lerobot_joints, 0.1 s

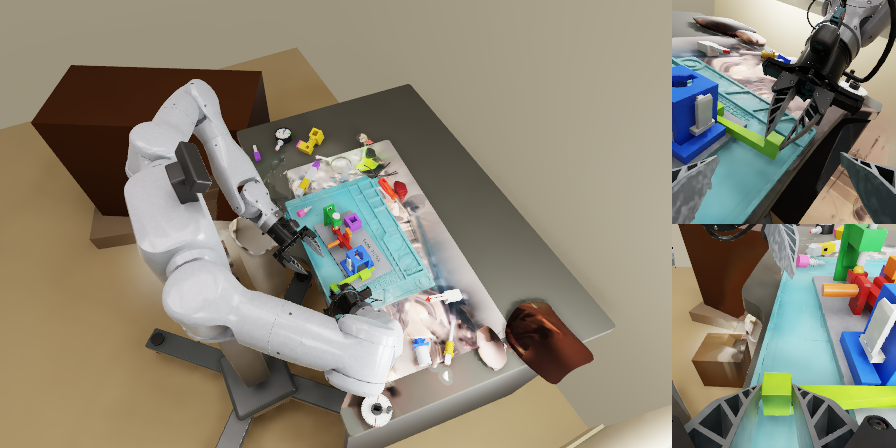R joints 3 -44 -64 -92 62 -37 26, 303 -95 32, -4 86 -51, 100 5 0, 18. L joints 27 -29 32 -123 -64 -15 9, 269 -19 80, 38 -84 -39, -83 -49 26, 82. Camera 68 -577 1118, 26 51 -82, 89 -45 0
{"right_j1.pos": 2.7, "right_j2.pos": -43.7, "right_j3.pos": -64.5, "right_j4.pos": -92.2, "right_j5.pos": 62.0, "right_j6.pos": -37.5, "right_j7.pos": 26.1, "right_grip.pos": 21, "left_j1.pos": 26.8, "left_j2.pos": -29.2, "left_j3.pos": 31.6, "left_j4.pos": -122.9, "left_j5.pos": -64.1, "left_j6.pos": -14.7, "left_j7.pos": 9.3, "left_grip.pos": 99}

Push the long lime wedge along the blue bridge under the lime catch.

{"right_j1.pos": 2.4, "right_j2.pos": -44.2, "right_j3.pos": -64.1, "right_j4.pos": -91.1, "right_j5.pos": 62.9, "right_j6.pos": -37.7, "right_j7.pos": 27.1, "right_grip.pos": 2, "left_j1.pos": 26.8, "left_j2.pos": -29.2, "left_j3.pos": 31.6, "left_j4.pos": -122.9, "left_j5.pos": -64.1, "left_j6.pos": -14.7, "left_j7.pos": 9.3, "left_grip.pos": 100}
